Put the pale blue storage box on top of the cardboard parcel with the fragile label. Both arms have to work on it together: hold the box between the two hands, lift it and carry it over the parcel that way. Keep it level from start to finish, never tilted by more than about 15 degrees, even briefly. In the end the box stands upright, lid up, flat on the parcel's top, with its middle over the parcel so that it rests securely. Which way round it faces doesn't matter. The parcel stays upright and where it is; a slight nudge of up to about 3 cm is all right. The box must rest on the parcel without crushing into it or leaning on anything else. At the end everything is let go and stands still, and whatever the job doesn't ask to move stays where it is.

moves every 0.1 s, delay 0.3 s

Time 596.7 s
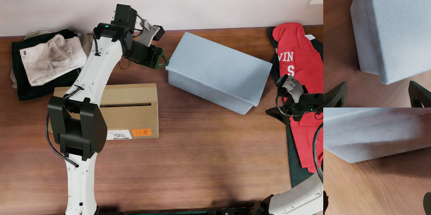C568 R593681327445577532558508581085 L499666361564574521573450453064

R499497520517490506500 L510533508449463468500
R500498518512494505500 L515529503453469471500
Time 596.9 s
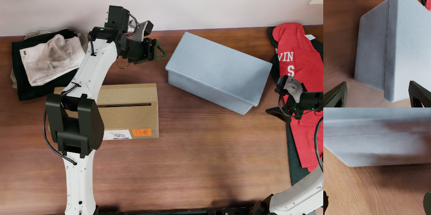C568 R592681329438571532547501588085 L497669367571566525571432481064

R501499516508497504500 L517527500456474473500
R501500515506498504500 L516523496464481480500
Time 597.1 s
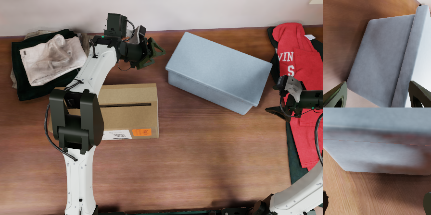C568 R591681331433567533540494592085 L497675371576559528559420510064

R501501513504499504500 L516520493471487485500
R501501511504499504500 L512512492480493491500
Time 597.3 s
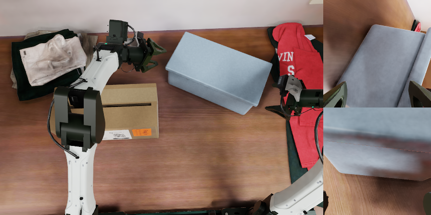C568 R591681333432565534538491592085 L499679374580552530543416532064

R501502509503500504500 L510506491486497495500
R500501509503499503500 L509503492491499497500
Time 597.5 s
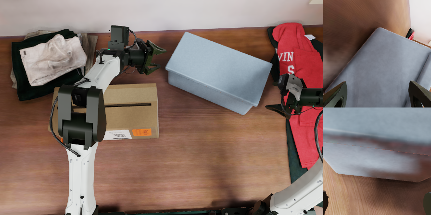C568 R592680334432564535537489592085 L500683375582549531531418548064

R500502509503499503500 L508502492493500498500
R501502509503500503500 L508502492495501499500
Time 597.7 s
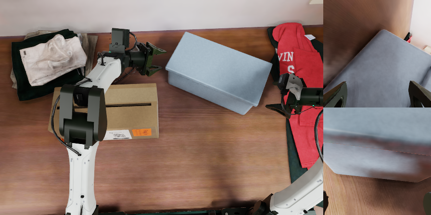C568 R592680334432564535537489592085 L501685375582548531525421556064

R500502506502500503500 L508502493495501499500
R500500504 L507502493496501499500
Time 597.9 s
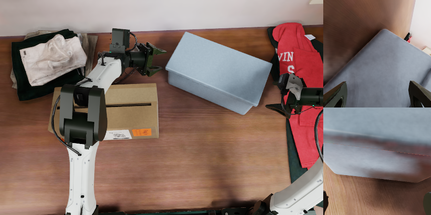C568 R592680334431564535537489592085 L501685375583547530524422558064

R500499503 L504501496
R501499502 L501501498
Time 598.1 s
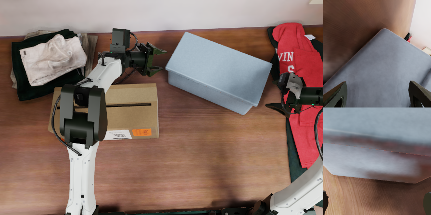C568 R592681335430562536538489592085 L501685374583548530523423559064

hold
hold
